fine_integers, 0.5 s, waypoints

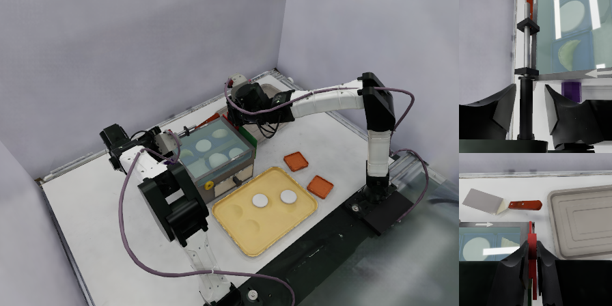R 463 -63 192, 89 -3 -45, -4 -100 0, 11. L 506 191 174, 32 -86 -40, -77 0 -63, 46. Camera -154 415 903, 52 -39 -76, -61 -80 0
46274,-6272,19174,26536,-469,16423,1140,50647,19100,17378,13405,-20356,15618,4574

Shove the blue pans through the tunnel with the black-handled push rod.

46118,-6495,24396,26551,-390,16548,0,50728,19043,17800,13228,-20379,15787,4460
